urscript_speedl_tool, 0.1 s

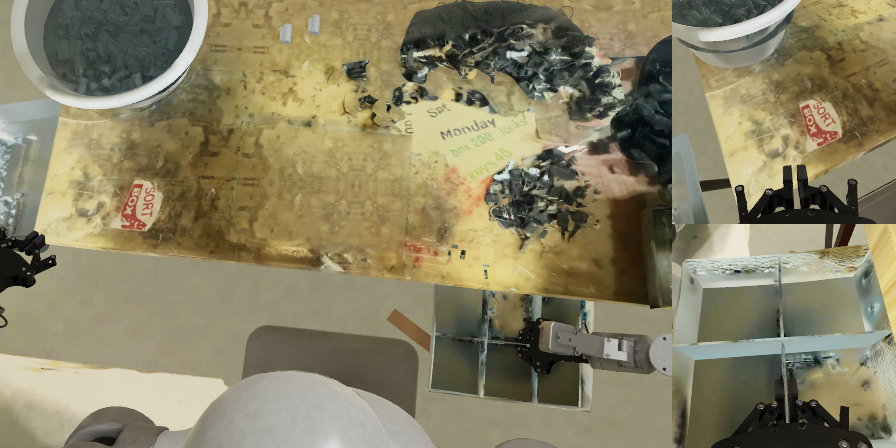R 303 1015 10, -72 69 8, 12 0 99, 3. L -437 828 153, 37 59 72, 89 1 -46, 4. Camera 958, 0 98 21, 100 0 0

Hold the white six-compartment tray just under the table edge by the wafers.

speedl(in_tool([0.006, 0.001, 0.008, 0.00, 0.00, 0.00]), a=5) # right
rq_move(255) # right
speedl(in_tool([0.000, 0.000, 0.000, 0.00, 0.00, 0.00]), a=5) # left
rq_move(244) # left
